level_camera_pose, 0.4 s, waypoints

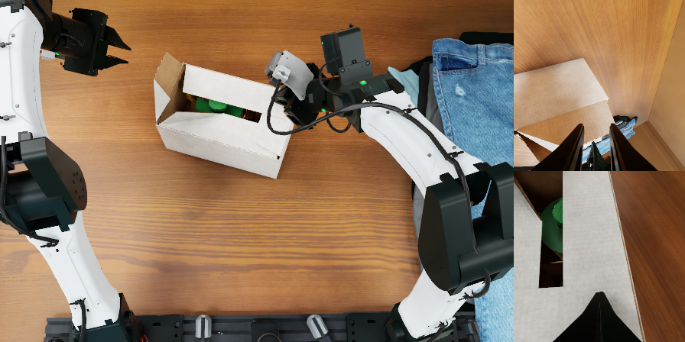R 56 734 395, -64 70 31, 41 -3 91, 0. L -223 672 447, 52 81 27, 22 -43 87, 21. Camera 866, 2 95 32, 100 -2 0
R514683349436570531541497591000 L444668362552581527522457587021

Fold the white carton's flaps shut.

R514685347437572529541499591000 L448675362561575526525451584000
